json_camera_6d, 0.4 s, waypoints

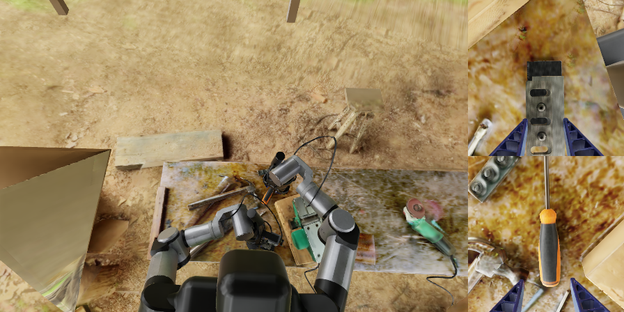R 176 154 1285, -5 30 95, 85 51 -12, 44. L 124 378 1220, 39 52 76, -36 84 -40, 35. Camera 1327, 1 -43 -91
{"right": {"position": [0.176, 0.154, 1.285], "rotation": [0.522, -0.805, 0.283, 0.852, 0.511, -0.117], "gripper": 0.044}, "left": {"position": [0.124, 0.378, 1.220], "rotation": [0.846, 0.120, -0.519, -0.362, 0.844, -0.395], "gripper": 0.035}}

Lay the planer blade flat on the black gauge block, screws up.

{"right": {"position": [0.176, 0.154, 1.285], "rotation": [0.522, -0.805, 0.284, 0.852, 0.511, -0.117], "gripper": 0.044}, "left": {"position": [0.136, 0.393, 1.237], "rotation": [0.848, 0.116, -0.518, -0.359, 0.844, -0.399], "gripper": 0.000}}
